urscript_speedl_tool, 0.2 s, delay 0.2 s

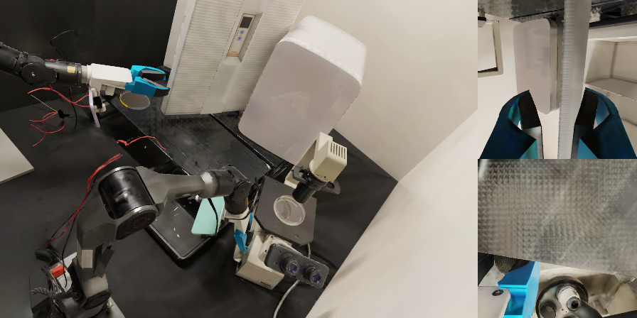R 297 790 499, 42 90 13, 27 -26 93, 39. L -35 536 776, 93 5 35, -35 1 93, 60. Camera 702, 23 68 70, 94 -33 0

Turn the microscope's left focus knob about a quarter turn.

speedl(in_tool([0.000, 0.000, 0.003, -0.04, -0.03, 0.02]), a=5) # right
rq_move(132) # right
speedl(in_tool([-0.005, -0.012, -0.096, 0.01, -0.02, 0.05]), a=5) # left
rq_move(125) # left
